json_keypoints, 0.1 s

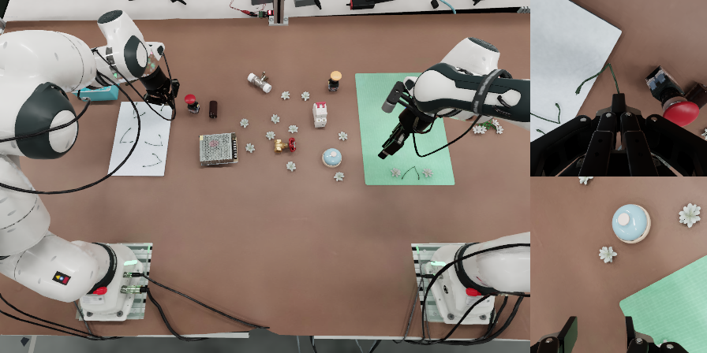R 323 -304 164, -28 33 -90, 77 -48 -42, 46. L 547 381 71, -15 -17 -97, 48 -88 8, 3. Camera -53 25 1032, 33 3 -94, 0 -100 -3
{"right": {"points": [357.1, -343.4, 272.3, 297.7, -288.1, 177.9, 348.7, -319.7, 150.4]}, "left": {"points": [565.5, 401.2, 187.5, 552.8, 370.5, 71.6, 541.8, 390.7, 69.7]}}

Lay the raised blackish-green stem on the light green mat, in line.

{"right": {"points": [401.0, -310.3, 261.4, 339.5, -222.7, 197.7, 374.2, -256.5, 152.3]}, "left": {"points": [552.1, 356.0, 241.8, 521.2, 300.8, 139.4, 509.3, 316.6, 136.4]}}
